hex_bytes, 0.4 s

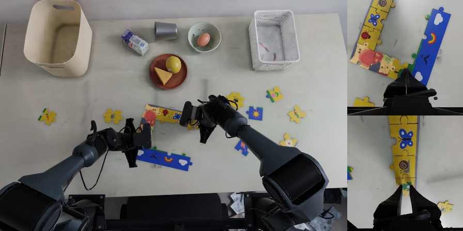R 119 811 145, 0 100 0, 27 0 96, 16. L -113 820 71, 35 94 5, 10 1 -99, 0. Camera 834, 0 98 21, 100 0 0

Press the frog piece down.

801800825800800800D78804805802800800800FFF
